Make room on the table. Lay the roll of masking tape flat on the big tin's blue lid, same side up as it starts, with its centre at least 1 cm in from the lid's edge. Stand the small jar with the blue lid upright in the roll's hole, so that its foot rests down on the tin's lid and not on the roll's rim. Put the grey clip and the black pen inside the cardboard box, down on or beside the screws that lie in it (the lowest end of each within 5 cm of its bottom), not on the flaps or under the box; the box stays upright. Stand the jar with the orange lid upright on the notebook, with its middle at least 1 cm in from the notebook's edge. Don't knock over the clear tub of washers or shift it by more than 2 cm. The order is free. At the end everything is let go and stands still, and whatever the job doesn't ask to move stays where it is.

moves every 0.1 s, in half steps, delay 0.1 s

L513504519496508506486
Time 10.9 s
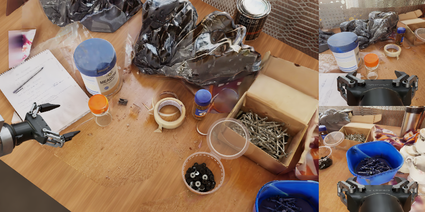C563 R583706247527560575594500466102e494663132 L441700346562557555565502424102e355654224

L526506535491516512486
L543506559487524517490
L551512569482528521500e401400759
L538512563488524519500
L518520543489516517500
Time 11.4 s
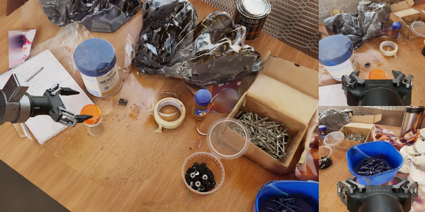C563 R583706247527560575594500466102e494663132 L451701357563569537550501413089e341648260

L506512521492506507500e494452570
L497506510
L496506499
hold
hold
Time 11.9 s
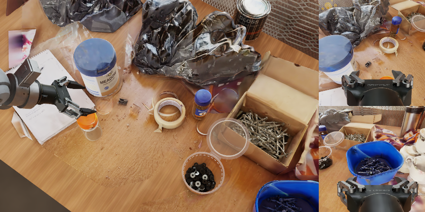C563 R583706247527560575594500466102e494663132 L452703361561573530545499411089e339637275

L487500481
L475500460
L473504442e483464436
L474506439e484448438
L490528461
L509546484
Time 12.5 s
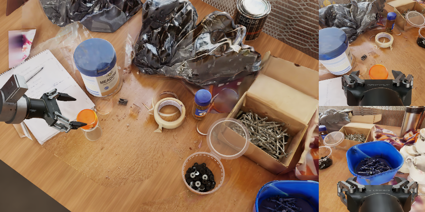C563 R583706247527560575594500466102e494663132 L446705351561573531546500411089e336632266

L516548498e497476546
L515542507e499470556
L512540504
L510536503
L506516504500500500460
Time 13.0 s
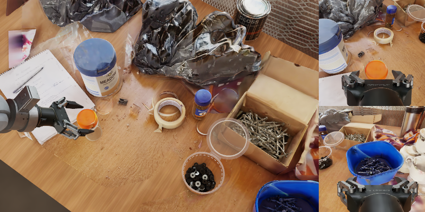C563 R583706247527560575594500466102e494663132 L450716350561573531545500411089e336628273

L501504502500500500460e500490513
L500500500500500500460e499490509
L500502500501500502460
L500500500501500502460
L501500497500500500460
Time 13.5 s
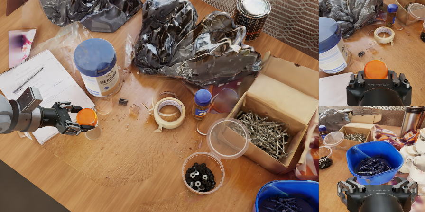C563 R583706247527560575594500466102e494663132 L450717351560573531546500411059e336627276

L501502497500500500460
L497480499
L492460501
L493448505
L495448504e495476487
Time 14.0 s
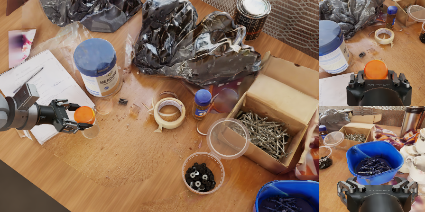C563 R583706247527560575594500466102e494663132 L449712351560574531546500411059e336626273

L498468501e497476499
L502490499
L504498499
L504498499
hold
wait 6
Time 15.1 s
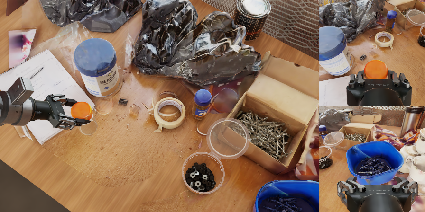C563 R583706247527560575594500466102e494663132 L449707351560574531546500411059e335623271

L478498510
L454498521
L413502542
L389504553e495476470
L377510560e496480478
L378516557
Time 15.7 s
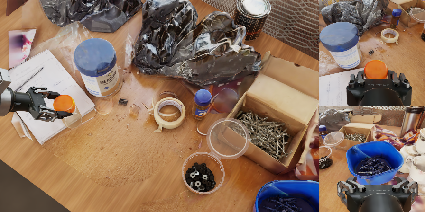C563 R583706247527560575594500466102e494663132 L433707358561573530544500410059e334621267

L411524541
L442530527
L475530507
L490528502e501516504
L498516501500500500526e502518499
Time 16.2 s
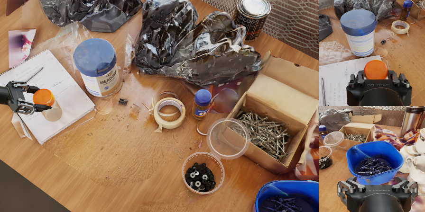C563 R583706247527560575594500466102e494663132 L417713365560574531545500411059e334620266

L499504503499500498526
L496502501500500500523
L496502499500500500507
hold
hold
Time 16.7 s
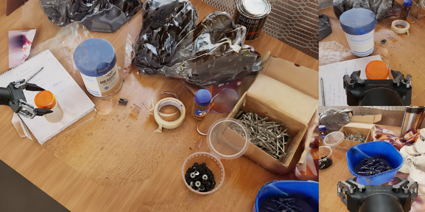C563 R583706247527560575594500466102e494663132 L417714366561573531545501411084e335621266

L496502499
L496502499
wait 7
L489478493
L479456489
L461432493499492503500
L452420496498484505500
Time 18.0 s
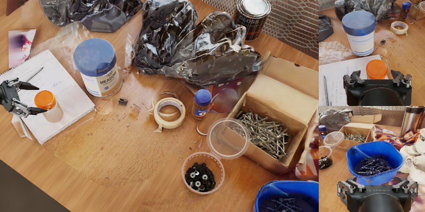C563 R583706247527560575594500466102e494663132 L413708364560574531546500411084e334621262

L438438533496478506460
L427460569495474508460
L412500598495468508460
L411528607495468508476
L420562595493468509488
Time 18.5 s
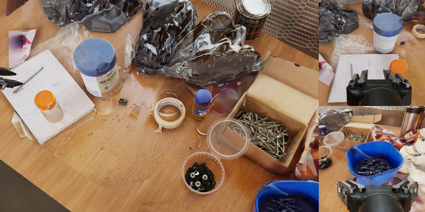C563 R583706247527560575594500466102e494663132 L395699378547579540565499424039e334620262

L431580587495468508500
L457592558496480506500e508490569
L478592538497492503500e511480571
L487578517
L491558510
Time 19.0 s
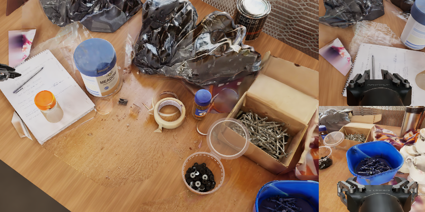C563 R583706247527560575594500466102e494663132 L384719395536582545577500437031e336620279

L498526507
L501506504
L501498504
L503498503
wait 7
L506520506
L511540513500496500500
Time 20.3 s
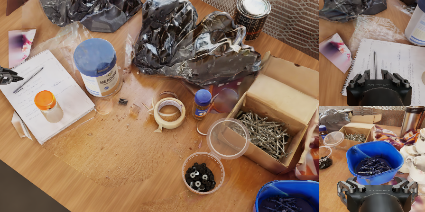C563 R583706247527560575594500466102e494663132 L384725396536582544578500437031e337620284

L509546512
L505542509500496500500
L503536509
L500534506
L497518503499500503470
